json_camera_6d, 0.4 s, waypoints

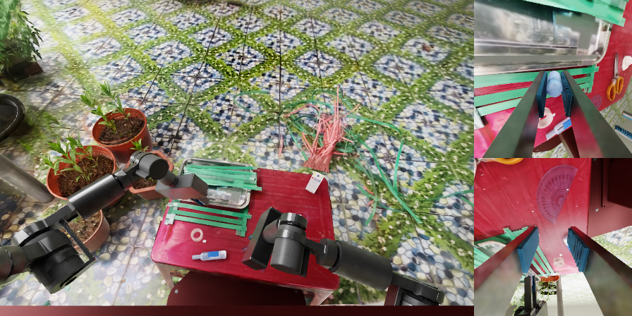R 40 270 697, -24 48 84, -42 73 -53, 37. L -123 157 816, 43 50 75, 89 -13 -43, 17. Base. Camera 815, 0 -59 -81
{"right": {"position": [0.040, 0.270, 0.697], "rotation": [0.874, 0.485, -0.027, -0.423, 0.732, -0.534], "gripper": 0.037}, "left": {"position": [-0.123, 0.157, 0.816], "rotation": [0.121, -0.855, 0.505, 0.893, -0.129, -0.431], "gripper": 0.017}, "base": [0.000, 0.000, 0.000]}

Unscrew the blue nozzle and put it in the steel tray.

{"right": {"position": [0.040, 0.270, 0.697], "rotation": [0.874, 0.485, -0.027, -0.423, 0.732, -0.534], "gripper": 0.036}, "left": {"position": [-0.183, 0.093, 0.850], "rotation": [0.206, -0.916, 0.345, 0.977, 0.170, -0.132], "gripper": 0.011}, "base": [0.000, 0.000, 0.000]}
